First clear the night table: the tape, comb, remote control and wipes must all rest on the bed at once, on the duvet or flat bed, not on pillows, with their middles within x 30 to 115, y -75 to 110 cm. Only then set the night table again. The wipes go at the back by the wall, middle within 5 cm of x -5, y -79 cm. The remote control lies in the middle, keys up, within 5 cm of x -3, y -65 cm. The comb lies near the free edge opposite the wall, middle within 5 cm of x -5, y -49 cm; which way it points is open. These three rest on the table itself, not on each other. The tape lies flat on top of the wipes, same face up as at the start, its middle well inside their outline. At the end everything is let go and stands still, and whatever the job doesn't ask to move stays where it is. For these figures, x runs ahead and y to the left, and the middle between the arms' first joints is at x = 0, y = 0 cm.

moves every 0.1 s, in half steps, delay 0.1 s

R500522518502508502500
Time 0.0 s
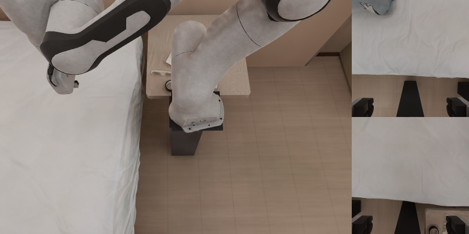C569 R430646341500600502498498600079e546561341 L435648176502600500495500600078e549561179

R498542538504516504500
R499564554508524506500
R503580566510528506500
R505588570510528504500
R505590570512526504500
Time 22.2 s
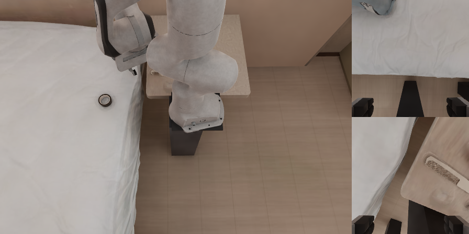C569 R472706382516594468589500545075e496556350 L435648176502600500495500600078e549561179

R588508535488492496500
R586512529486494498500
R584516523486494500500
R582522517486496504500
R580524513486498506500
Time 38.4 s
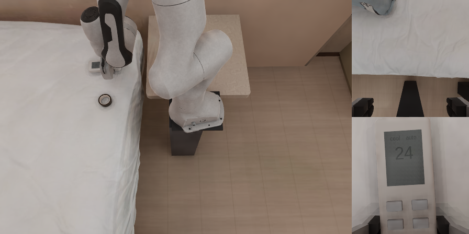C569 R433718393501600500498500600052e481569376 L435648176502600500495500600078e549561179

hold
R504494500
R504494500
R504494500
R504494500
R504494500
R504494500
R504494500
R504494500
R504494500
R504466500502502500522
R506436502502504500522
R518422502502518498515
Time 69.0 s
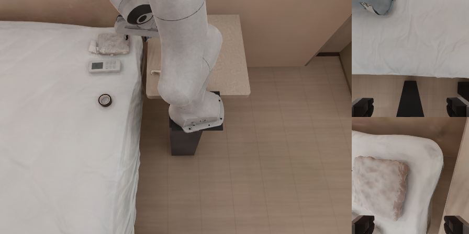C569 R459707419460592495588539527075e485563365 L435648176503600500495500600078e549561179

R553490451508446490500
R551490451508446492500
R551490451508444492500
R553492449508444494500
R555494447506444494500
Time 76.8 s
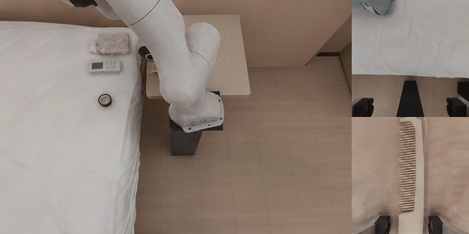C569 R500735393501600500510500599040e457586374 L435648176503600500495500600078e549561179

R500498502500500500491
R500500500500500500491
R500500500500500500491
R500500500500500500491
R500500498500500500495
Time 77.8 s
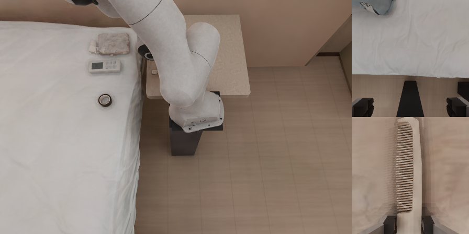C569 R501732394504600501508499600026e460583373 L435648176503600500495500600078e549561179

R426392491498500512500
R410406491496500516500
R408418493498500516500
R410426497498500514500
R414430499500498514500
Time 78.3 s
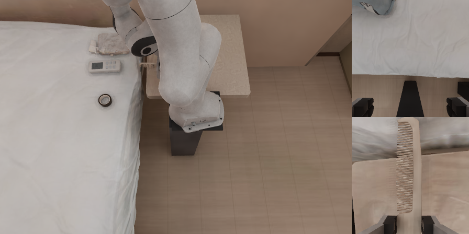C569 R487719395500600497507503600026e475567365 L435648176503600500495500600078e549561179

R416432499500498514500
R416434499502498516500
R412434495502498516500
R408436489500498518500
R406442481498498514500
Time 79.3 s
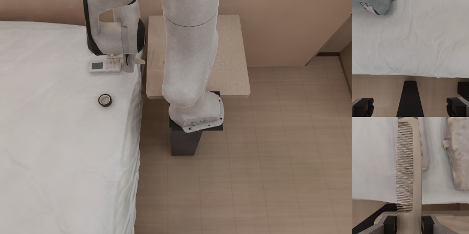C569 R455707392493599492503508600026e490558354 L435648176503600500495500600078e549561179

R419480429506496494500
R419480431510496494500
R417484435512496496500
R417490439512496496500
R423508447510496500500
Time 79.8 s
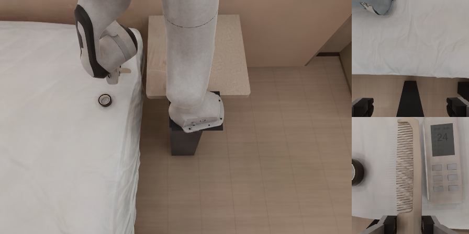C569 R441706379500600496499504600026e487558350 L435648176503600500495500600078e549561179

R432524459508498500500
R448530473508498500500
R460540488508500500500
R468542494506502504500
R474532496506504506500
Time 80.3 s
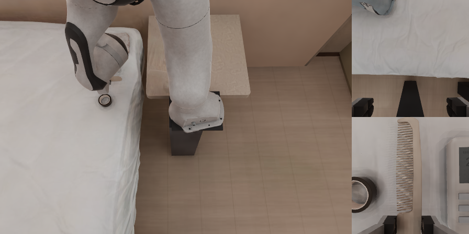C569 R433710372503600498496502600026e479561348 L435648176503600500495500600078e549561179

R480528500504502506500
R482520506504500506500
R484510508504500508500
R482506508504500508500
R482506506504500508500
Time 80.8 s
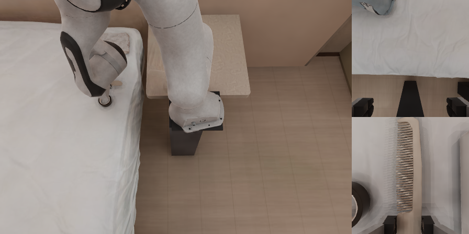C569 R432717371504600499498501600026e471565350 L435648176503600500495500600078e549561179

R482504506504500508500
R482504506504500508500
R482502506504498508500
R482502506504498508500
R482498506504498508500
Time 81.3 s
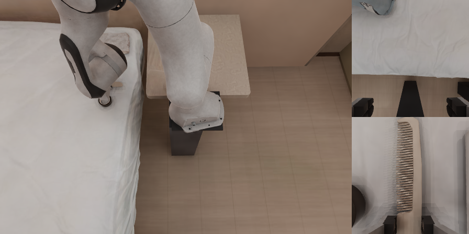C569 R432719371505600499498501600026e469567351 L435648176503600500495500600078e549561179

R484498506504500508500
R484498506504500508500
R484498506504500508500
R484498506502500508500
R484496506502500508500
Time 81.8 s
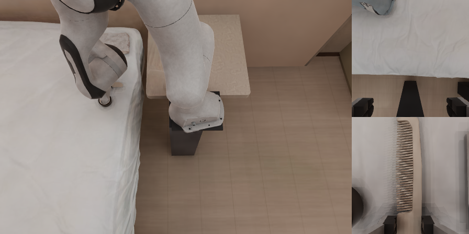C569 R432720371504600499498501600025e468568351 L435648176503600500495500600078e549561179

R484496506502498508500
R484496506504498508500
R486496504504500506500
R490496502
R494496500
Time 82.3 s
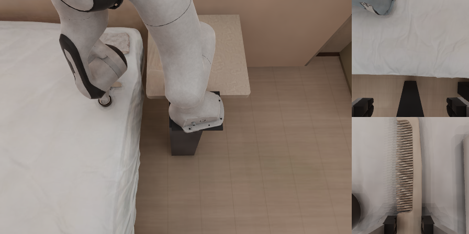C569 R431720372502600500498500600025e468568352 L435648176503600500495500600078e549561179

R496496500
hold
hold
hold
hold
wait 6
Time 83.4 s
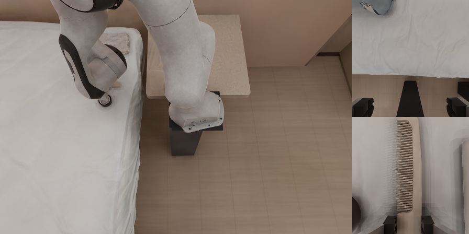C569 R430719372501600500498500600025e468568352 L435648176503600500495500600078e549561179

hold
hold
hold
hold
hold
R502468498500500500534
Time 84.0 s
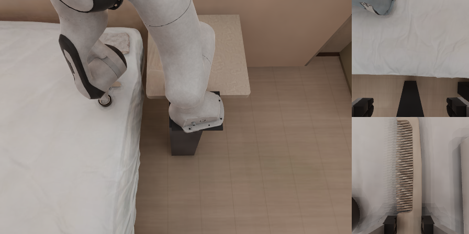C569 R430719372501600501498499600025e468568351 L435648176503600500495500600078e549561179

R502438498500500500534
R500410498498502500524
R502390494496504500500
R506394500496518502500
R516408510498532504500
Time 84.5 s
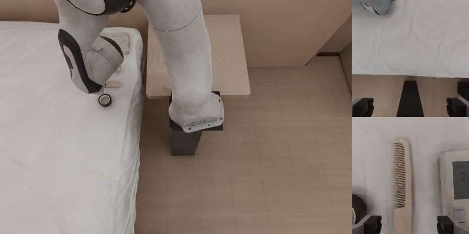C569 R428710374501600503500497600060e476563347 L435648176503600500495500600078e549561179

R522436520500542504500
R524460528502548504500
R520478532504550504500
R516488534506550502500
R506496538508550504500
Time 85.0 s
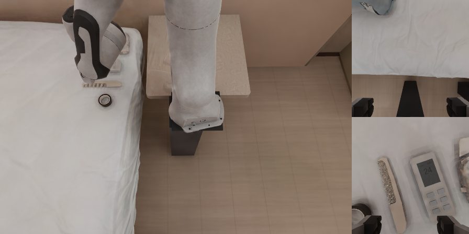C569 R428699380498600504530496595060e490558349 L435648176503600500495500600078e549561179

R498498544510550506500
R485500552510550508500
R479506558508550506500
R471512564506550504500
R467518568504552504500
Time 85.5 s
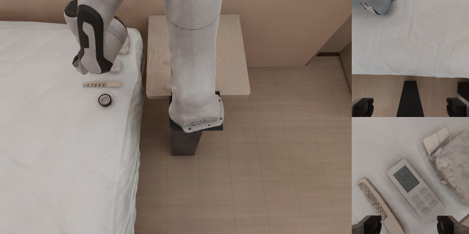C569 R427698387494600508561497579060e489558350 L435648176503600500495500600078e549561179

R463520574502554504500
R463520576498554502500
R463518574494554502500e440526521
R463518572490552500500e446526527
R465518570486552500500
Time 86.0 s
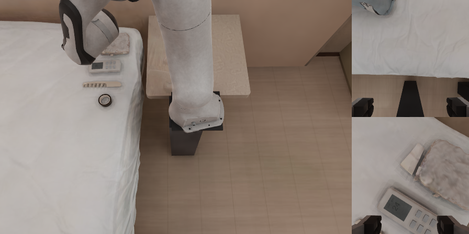C569 R421697398492599509584502554060e482560350 L435648176503600500495500600078e549561179

R465516568484552498500
R475518550488538498500
R476518544490536496500
R480520540490534496500
R480520538490532496500
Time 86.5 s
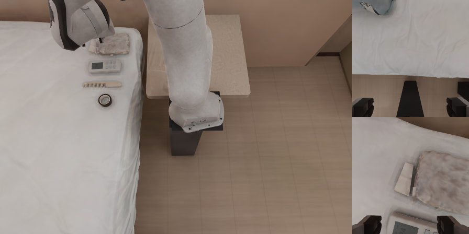C569 R416697408491600504596507528060e477563354 L435648176503600500495500600078e549561179

R486518532492522496500
R488518530494520496500
R490516528494518496500
R492516526494520496500
R492516528492518496500
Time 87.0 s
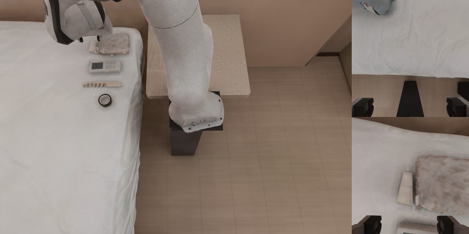C569 R413698412492600502599508514060e474565355 L435648176503600500495500600078e549561179

R492516528492518496500
R492516530494518496500
R494516526494514496500
R498516520496510496500
R500516516496506496500
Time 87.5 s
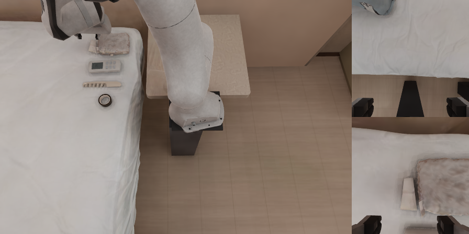C569 R411698414491600501600509504060e473566356 L435648176503600500495500600078e549561179

R502514512496504496500
R504514512496502496500
R504514512
R502512512
R500510508
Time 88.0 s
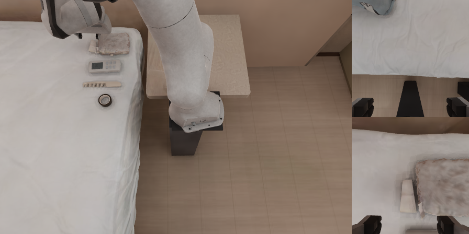C569 R411698416493600500600507502060e472566356 L435648176503600500495500600078e549561179

R498506502
R498502498
R498500496
R500496496
R502496498
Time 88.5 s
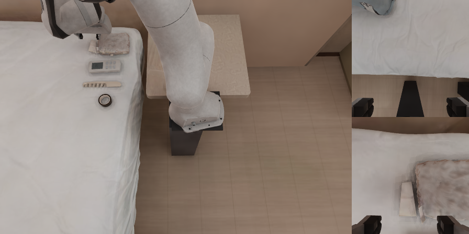C569 R411700416494600499600506501060e470568357 L435648176503600500495500600078e549561179

R502496500
R502496500
R502496500
R502496500
R502496500
R502496500
R476508506500498498518
R452522509500498494518
R428536515500496490510
R414552519502496488500
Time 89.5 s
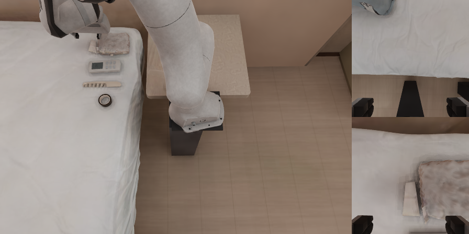C569 R408699417494600498600507502078e469569358 L435648176503600500495500600078e549561179

R422570519504498486500
R438584517504500486500
R466590514504500488500
R486588510504502492500
R504568508502504496500
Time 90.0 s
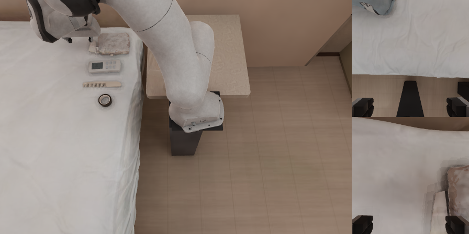C569 R398709418499600498600501505078e458577359 L435648176503600500495500600078e549561179

R512546510
R518526510
R522512510
R528506506
R534506502
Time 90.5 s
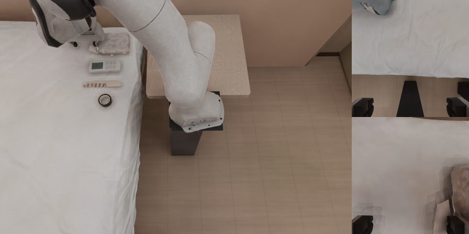C569 R401716420501600498600499503078e455582362 L435648176502600500495500600078e549561179

R538504498
R540502496
R542498494
R542494492502500502500
R542492492
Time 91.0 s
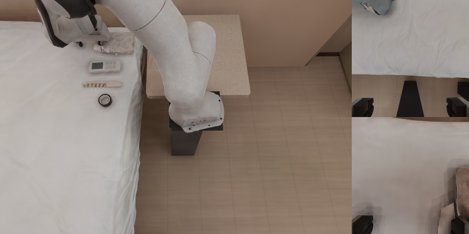C569 R406718421502600499600498502078e455581363 L435648176502600500495500600078e549561179

R542490492
R542490492
R544490492
R544490492
R544490492
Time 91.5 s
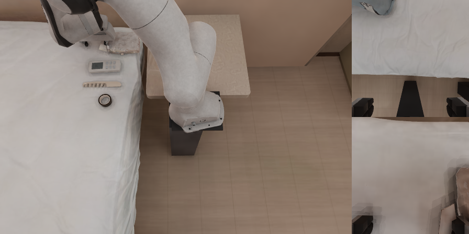C569 R412718422502600499600498502078e457580363 L435648176502600500495500600078e549561179

R542488490502500504500
R540488490
R528460490
R516432488
R528414486502498510500
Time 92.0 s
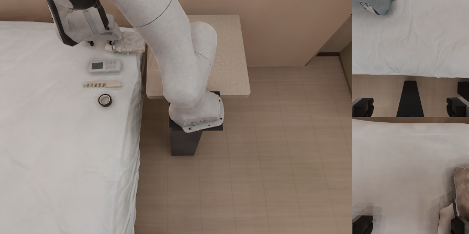C569 R418717422501600499600499501078e461577364 L435648176502600500495500600078e549561179

R546406483502498512500
R576422475500496516500
R598440473500496518500
R610456473502496522500
R612466473502498524500
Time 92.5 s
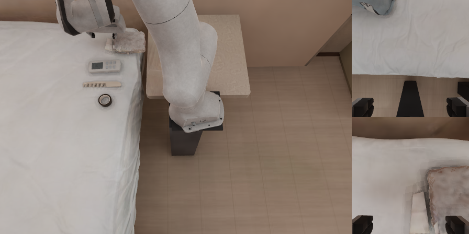C569 R426705422492600498600508500078e472568362 L435648176502600500495500600078e549561179

R608468473502498524500
R604466475504498524500
R572470479504498516500
R566470481506498514500
R558474481504498514500
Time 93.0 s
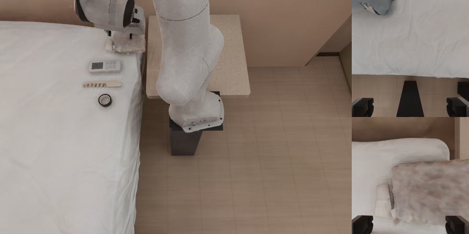C569 R443701420479598497598521500078e486561362 L435648176502600500495500600078e549561179

R556476481504498514500
R546482485504498510500
R540482484504498508500
R534482482502498508500
R532484482502496508500
